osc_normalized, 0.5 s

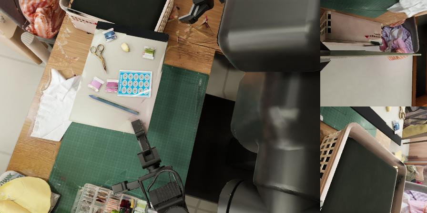R 263 -322 171, 79 24 -57, 29 -96 -1, 107. L 273 98 187, 60 -80 3, 0 3 100, 5. Camera 175 205 972, 6 -23 -97, -97 -26 0

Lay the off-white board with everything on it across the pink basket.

[0.000, 0.000, 0.000, 0.000, 0.000, 0.000, -1.00, 0.219, -0.398, 0.040, -0.006, 0.005, -0.058, 1.00]
